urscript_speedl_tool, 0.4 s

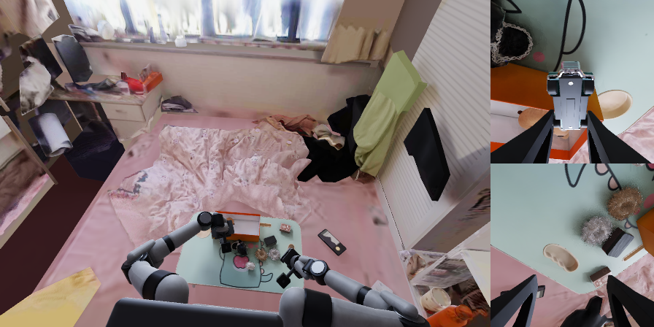R 213 1064 451, -14 91 40, -72 -37 59, 60. L -99 1089 597, -12 98 18, -96 -7 -26, 28. Camera 1197, 1 71 71, 100 -2 0

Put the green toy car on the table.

speedl(in_tool([0.000, 0.000, 0.000, 0.00, 0.00, 0.00]), a=5) # right
rq_move(80) # right
speedl(in_tool([0.089, 0.085, 0.091, 0.00, 0.00, 0.00]), a=5) # left
rq_move(192) # left
